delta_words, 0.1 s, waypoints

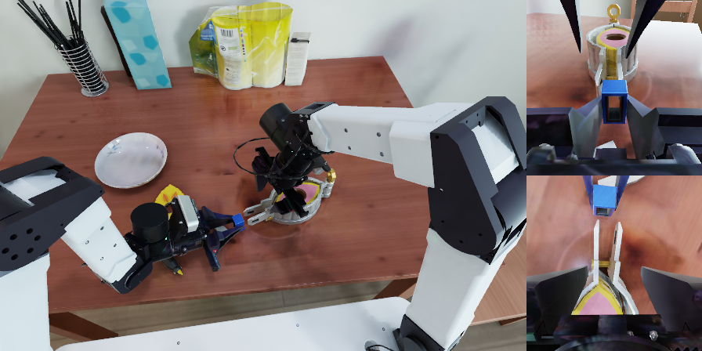R 8 556 346, -32 95 -1, -47 -15 87, 56. L -58 583 302, 87 25 42, 43 1 -90, 22. Camera 623, 0 80 60, 100 0 0

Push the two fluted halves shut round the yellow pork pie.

R right 4 down 4 near 8 tipnear 8 cw 2 tipright 1 close 1 L down 4 ccw 1 close 22
